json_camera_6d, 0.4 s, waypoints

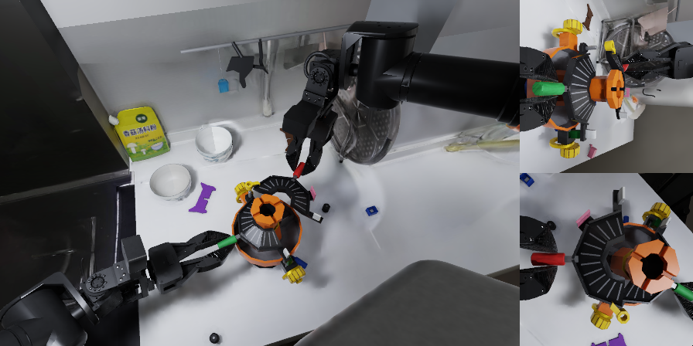R 95 -8 690, -12 71 70, -86 -42 28, 17. L -71 154 637, 84 -25 48, 49 72 -49, 17. Camera 766, 0 -56 -83
{"right": {"position": [0.095, -0.008, 0.690], "rotation": [-0.489, 0.568, -0.662, -0.864, -0.420, 0.278], "gripper": 0.017}, "left": {"position": [-0.071, 0.154, 0.637], "rotation": [0.224, -0.651, -0.725, 0.493, 0.718, -0.491], "gripper": 0.017}}

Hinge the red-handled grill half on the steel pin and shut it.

{"right": {"position": [0.095, -0.004, 0.697], "rotation": [-0.487, 0.568, -0.664, -0.866, -0.416, 0.278], "gripper": 0.000}, "left": {"position": [-0.071, 0.154, 0.637], "rotation": [0.224, -0.651, -0.726, 0.494, 0.718, -0.491], "gripper": 0.000}}
